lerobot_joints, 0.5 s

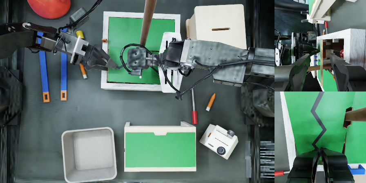R joints -14 6 16 -1 61 -10, 88 -91 109, 3 10 -99, 100 -3 3, 0. L joints 35 3 48 -111 52 48, 84 60 144, -27 -91 -30, 1 31 -95, 40. Camera -2 3 701, 3 -3 -100, 0 -100 3
{"right_j1.pos": -13.9, "right_j2.pos": 5.8, "right_j3.pos": 15.9, "right_j4.pos": -0.6, "right_j5.pos": 60.5, "right_j6.pos": -10.3, "right_grip.pos": 0, "left_j1.pos": 35.0, "left_j2.pos": 3.0, "left_j3.pos": 48.5, "left_j4.pos": -110.9, "left_j5.pos": 52.0, "left_j6.pos": 48.1, "left_grip.pos": 63}

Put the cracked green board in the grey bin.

{"right_j1.pos": -13.3, "right_j2.pos": 6.7, "right_j3.pos": 17.6, "right_j4.pos": -0.2, "right_j5.pos": 60.9, "right_j6.pos": -10.4, "right_grip.pos": 0, "left_j1.pos": 34.0, "left_j2.pos": 4.0, "left_j3.pos": 47.4, "left_j4.pos": -112.5, "left_j5.pos": 51.5, "left_j6.pos": 49.4, "left_grip.pos": 64}
